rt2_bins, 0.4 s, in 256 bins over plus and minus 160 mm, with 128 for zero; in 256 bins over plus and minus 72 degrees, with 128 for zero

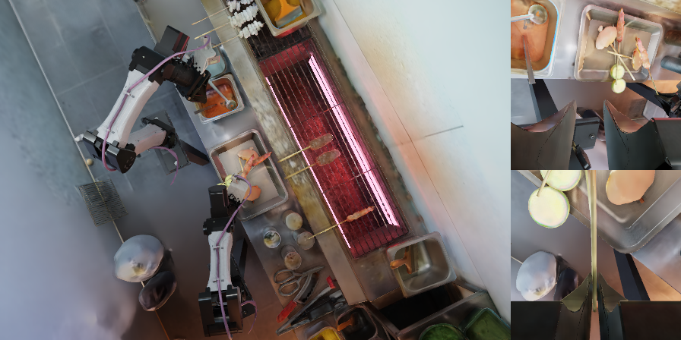R 105 -22 148, 26 21 -94, 66 -75 1, 4. L 191 328 345, 49 -31 -81, 17 -88 44, 26. Camera 221 12 1364, 2 4 -100, 91 -42 0

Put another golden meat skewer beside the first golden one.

0 128 128 126 128 128 128 255 123 142 130 126 126 128 175
